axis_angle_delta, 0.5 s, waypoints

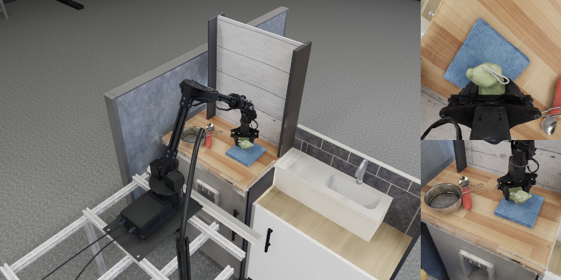R 356 -25 30, 1 0 -100, -60 80 0, 41. Camera -513 -596 902, 59 49 -64, 64 -77 0

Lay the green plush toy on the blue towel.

position: 0.1 -0.1 -0.1; rotation: -0.88 0.46 -0.13 0.4; gripper: 5.6
